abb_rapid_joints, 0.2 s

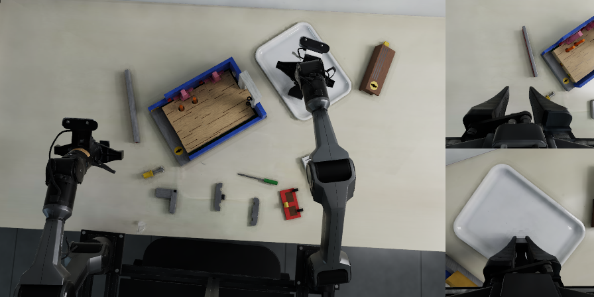R joints 10 140 -117 -8 57 30, 541 -231 41, 30 -8 -95, -28 -96 -1, 18. L joints 3 73 -46 -4 47 6, 278 306 158, 40 -1 -92, -1 -100 1, 41. Camera 127 -26 1315, 14 1 -99, 7 -100 0
T_ROB_R: MoveAbsJ [10.3,140.2,-116.5,-8.1,57.2,30.2], vmax, fine, tool0;
T_ROB_R: g_MoveTo 18.0;
T_ROB_L: MoveAbsJ [3.1,73.4,-46.0,-4.1,46.5,5.6], vmax, fine, tool0;
T_ROB_L: g_MoveTo 41.3;

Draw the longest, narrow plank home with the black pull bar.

T_ROB_R: MoveAbsJ [10.0,141.5,-115.9,-8.6,55.2,30.6], vmax, fine, tool0;
T_ROB_R: g_MoveTo 0.0;
T_ROB_L: g_MoveTo 41.2;
